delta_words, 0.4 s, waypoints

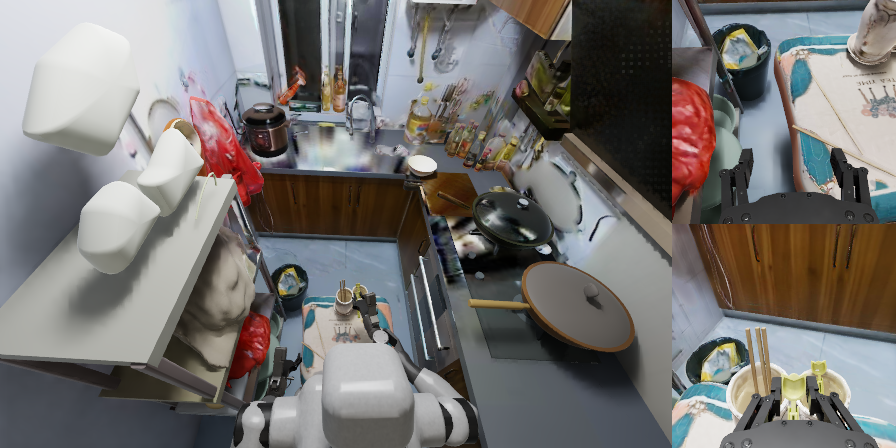R 136 1121 549, -25 30 92, 97 2 26, 23. L -161 1166 297, 10 58 81, 99 -2 -10, 72. Camera 1351, 2 75 67, 100 -3 0

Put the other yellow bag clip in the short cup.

R right 25 up 47 away 95 tipaway 18 ccw 2 tipleft 4 close 23
